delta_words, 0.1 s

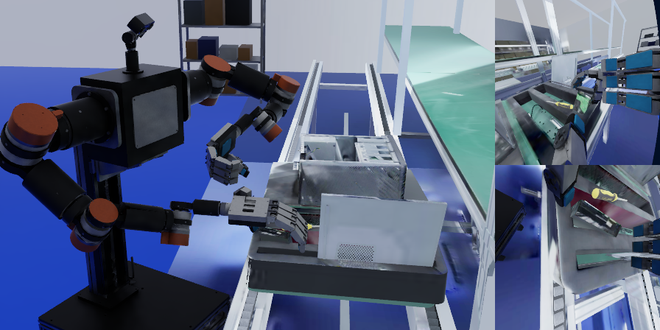R 63 805 1574, 11 96 24, -75 -8 66, 134, tips -102 -36 149, -160 -195 131, -130 -213 129, -100 -229 128. L -21 680 1775, 79 35 -51, -46 -23 -86, 54, tips -102 61 138, -108 129 141, -80 144 139, -50 153 133. Base. Head 26 43. Camera 935, 0 34 94, 100 0 0

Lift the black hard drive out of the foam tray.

R left 1 down 3 away 1 tipaway 0 open 2t500500500m500500500r500500500 L right 0 tipaway 0 close 1t501500500i500500500m500499500r500500500 B500500500
